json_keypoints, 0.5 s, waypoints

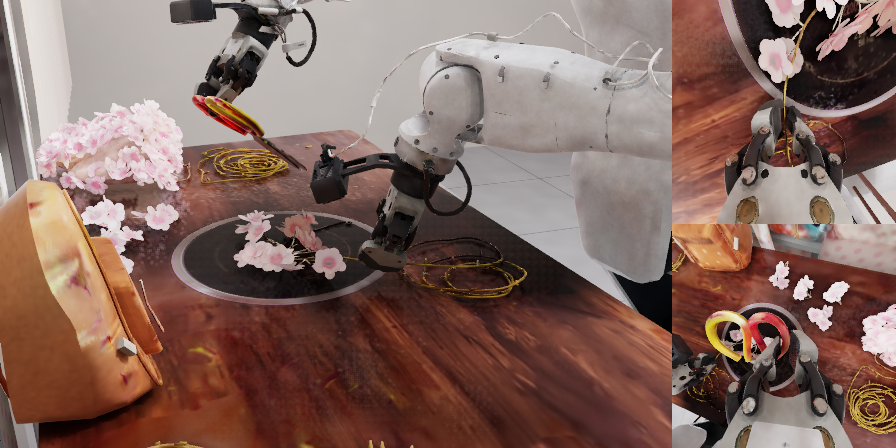R 512 -279 192, 60 26 -75, 26 -96 -13, 12. L 362 -40 33, 27 -23 -94, -43 -90 10, 4. Camera 747 725 438, -36 -85 -38, -92 39 0
{"right": {"points": [439.5, -309.9, 282.8, 508.0, -263.4, 194.5, 516.1, -294.0, 190.5]}, "left": {"points": [329.7, -12.2, 144.8, 356.6, -50.8, 33.7, 367.0, -29.0, 31.3]}}

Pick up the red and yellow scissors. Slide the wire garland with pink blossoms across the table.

{"right": {"points": [380.9, -299.9, 286.6, 475.2, -261.3, 222.6, 478.8, -280.7, 219.3]}, "left": {"points": [338.4, -2.3, 144.2, 376.1, -29.3, 33.1, 378.9, -9.6, 31.0]}}
